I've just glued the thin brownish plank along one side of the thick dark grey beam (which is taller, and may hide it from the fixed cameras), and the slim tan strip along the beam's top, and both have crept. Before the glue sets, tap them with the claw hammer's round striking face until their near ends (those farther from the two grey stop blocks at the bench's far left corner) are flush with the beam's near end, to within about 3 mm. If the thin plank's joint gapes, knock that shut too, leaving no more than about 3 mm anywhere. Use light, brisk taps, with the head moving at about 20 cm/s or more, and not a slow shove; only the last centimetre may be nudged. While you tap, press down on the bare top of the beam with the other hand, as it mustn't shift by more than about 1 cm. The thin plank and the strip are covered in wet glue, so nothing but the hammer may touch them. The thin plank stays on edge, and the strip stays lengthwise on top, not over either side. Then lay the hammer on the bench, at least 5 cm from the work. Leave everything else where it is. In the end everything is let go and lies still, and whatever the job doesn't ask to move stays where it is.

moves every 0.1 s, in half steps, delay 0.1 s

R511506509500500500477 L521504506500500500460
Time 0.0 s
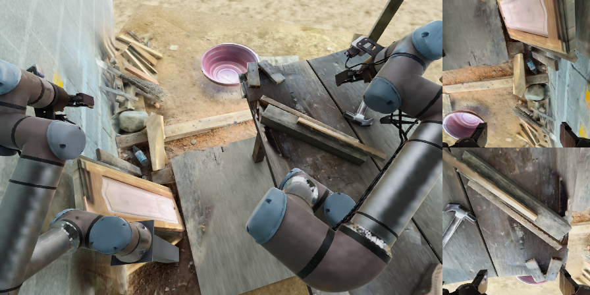C561 R601650391498587549400502492087 L375653374493589546401498490088

R524512518498500500477 L543506511500500500460
R552532539494504501477 L599516526502502498460
R578548556490506503490 L649526536502502496490
R600564572482510504484 L694536546503504492460
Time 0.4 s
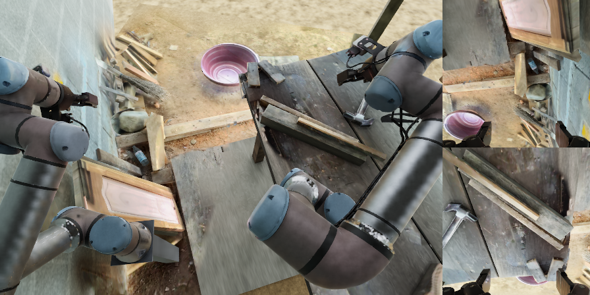C561 R603652393498588548400502493074 L380654375494589546401498490071

R615576580479514506500 L723544553505504487460
R622582586473518507500 L741552555504504485460
R624588587469520509500 L751556556506506481460
R624592587465522510500 L755560555508506479460
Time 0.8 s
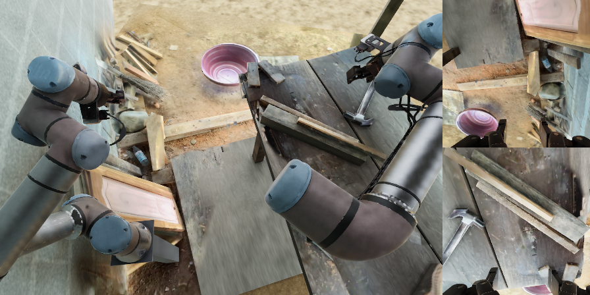C561 R616660402498592540400499498064 L405659382499588547400503492037

R622594587461524510500 L757562555508508477468
R622596586459526510500 L757566553508508477483
R620598584457526513500 L757570553507508475492
R617600582457528513500 L755574553509508475495
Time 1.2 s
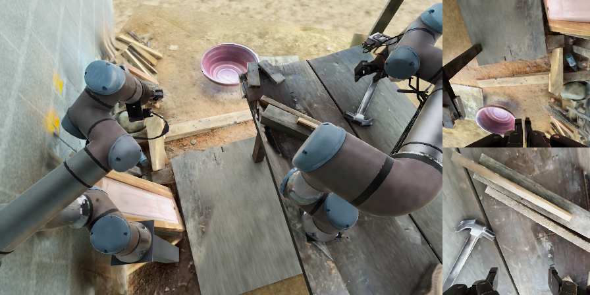C561 R631672412497597525400495508064 L436666389508586550401512495003

R615602582455528513500 L755578553509508475500
R613604580455528513500 L753582553509508475500
R611606579455528513500 L751584554509510475500
R611608579453528513500 L749590554509510475500
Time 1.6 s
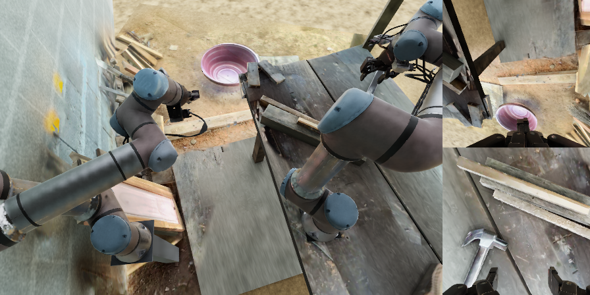C561 R645684422493599508403492521064 L467675396519583553403523499000

R609608577453528513500 L747590554509510473500
R607612575453528513500 L745598556509508475500
R607614575453528513500 L743602556509508475500
R604616573455528513500 L740612559508508477500
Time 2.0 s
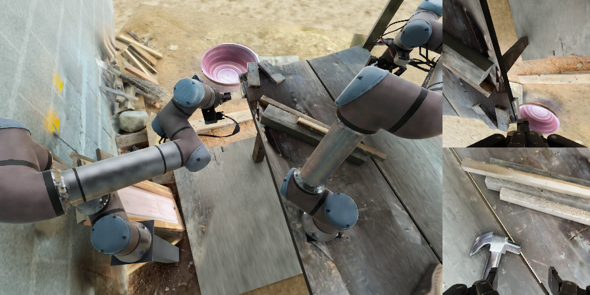C561 R658696431488599489406492534064 L496686402529578555406533504000

R602620572455528513500 L736618559508506479500
R600624570457526511500 L728630562506506481500
R598628568457526511500 L720640563504506485500
R591634563461524510500 L700650563503504490500
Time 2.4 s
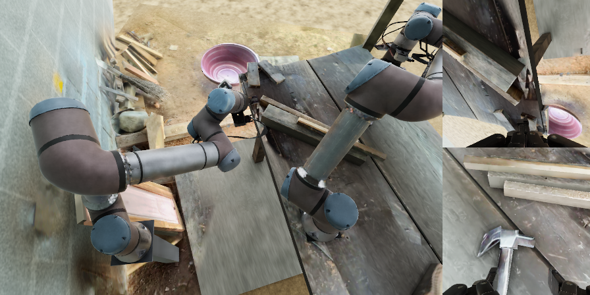C561 R671710440480594473411495546064 L525699410538573557409541507000

R587638559465522510500 L680656563501502494500
R571632547473516507500 L643648557
R556624536481512506500 L612638550
R539600524488506503500 L576610538
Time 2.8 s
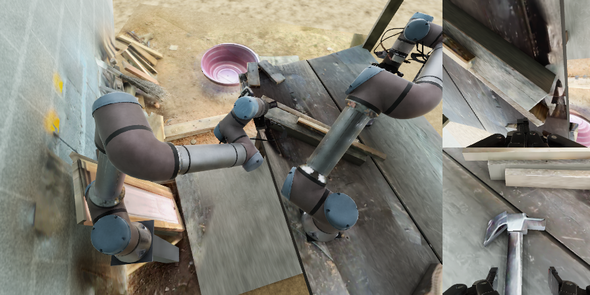C561 R681726448474588461416499554064 L547717418541572557411544509000

R524578514494504503500 L549586529
R515552506 L530556519
R508532503 L517534512
R506518501 L509518507
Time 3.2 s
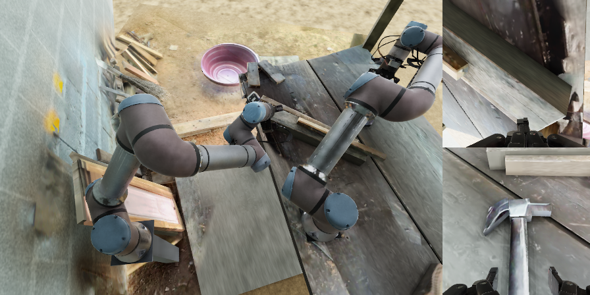C561 R684736450472587459417500556064 L554728421541572557411544509000

R504510502 L504510504
R502506502 L502506502
hold
hold
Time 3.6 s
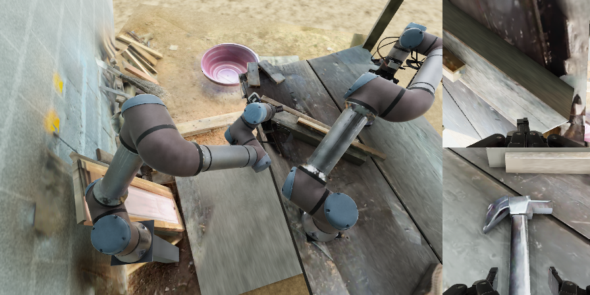C561 R685738450471587459417499556064 L555730422541572557411544509000

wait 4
R502508500 L500506498
R502516500 L502514498
R504534498 L502520498
R502552498 L502524498
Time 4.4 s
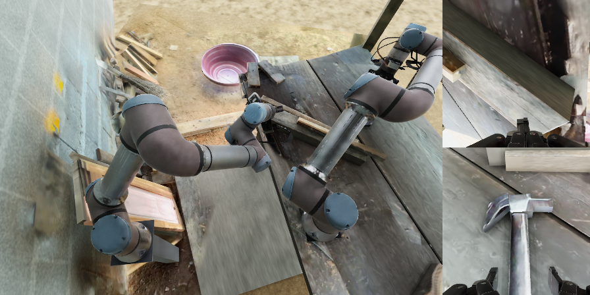C561 R685739450472587459417500556064 L555730422541571557411544509000

R502562498 L502524498
R500564498 L500522498
R500560498 L500520498
R500552498 L500518498
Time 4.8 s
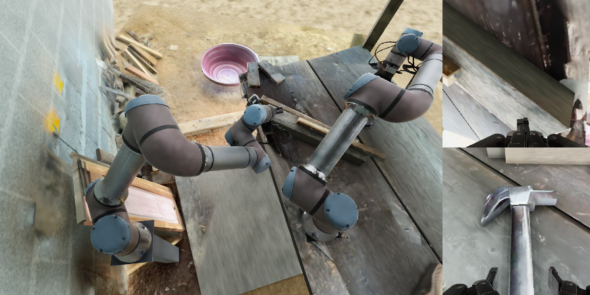C561 R685745450471587459418499557064 L555733422541571557411544509000

R500540498 L500516498
R500530498 L500516498
R500520498498500500460 L500512498
R500512498498500500460 L500510498
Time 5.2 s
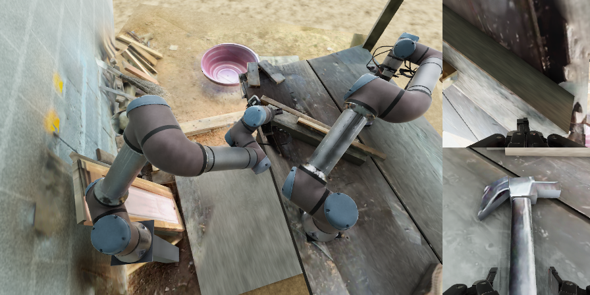C561 R685750450471587459418499557064 L555734422541571557411544509000

R498508498498500500460 L500506498
R498504498 L500504498
R498502498500500500460 L498504498
R498500498500500500460
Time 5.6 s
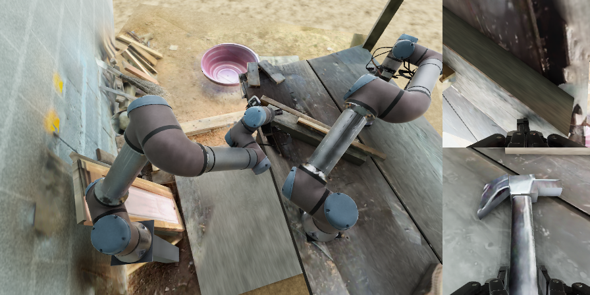C561 R686751450471586459418500557039 L555735422541571557411544509000

R498500500500500500466
R498500500500500500466
R498500500500500500466
hold
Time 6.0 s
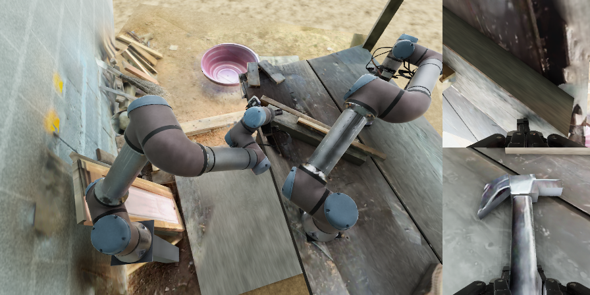C561 R686751450472587459418500557035 L555735422541571557411544509000

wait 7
R504488485 L500504500
R511476473 L500506500
R529450437502500498490 L500506500
R548422406504498496490 L500506500
R565400378509496489490 L500506500
R577390359514494484490 L500506500
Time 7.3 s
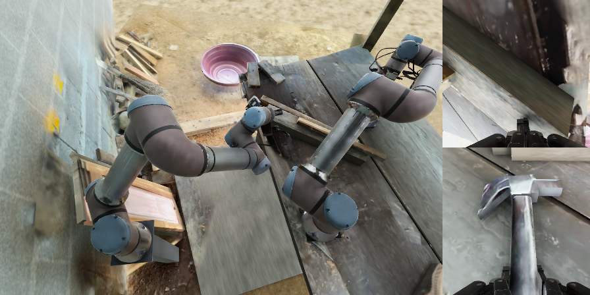C561 R688747444472587459418500557035 L555735422541571557411545509000

R584390344520492478490 L500506500
R587390338523490473490 L500506500
R587392332527488471490 L500506500
R584394330531486469490 L500506500
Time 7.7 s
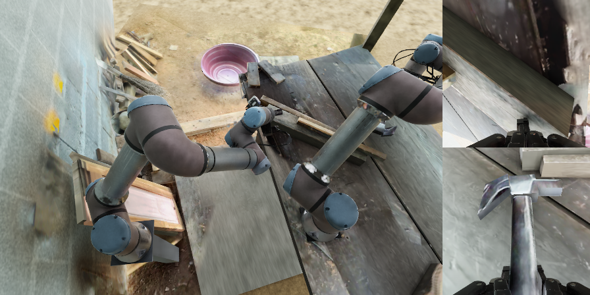C561 R698735426480591465416503554035 L555735422541571557411545509000

R578398327533484466490 L498506500
R574400323534484464490 L498506500
R561406316534484464490 L498506500
R548410312534484462490 L498506500
